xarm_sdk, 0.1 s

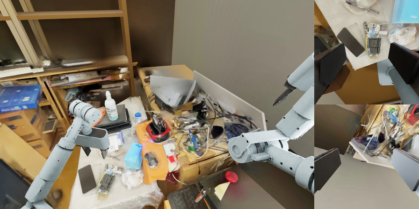R 485 -424 548, 39 -4 -92, 62 75 24, 88. L 557 292 223, 11 6 -99, -15 -99 -8, 74. Base. Camera 117 2 835, 81 0 -59, 0 -100 0
right.set_servo_cartesian([484.6, -423.6, 548.1, 165.6, 18.4, 135.7])
right.set_gripper_position(847)
left.set_servo_cartesian([556.7, 291.6, 223.5, -175.7, -5.6, -9.1])
left.set_gripper_position(710)
base.move(0.0, 0.0, 0.0)

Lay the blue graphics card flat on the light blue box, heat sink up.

right.set_servo_cartesian([484.6, -423.5, 548.1, 165.7, 18.4, 135.8])
left.set_servo_cartesian([548.9, 275.3, 175.2, -175.6, -1.8, -10.3])
left.set_gripper_position(698)
base.move(-0.1, 0.0, 0.0)
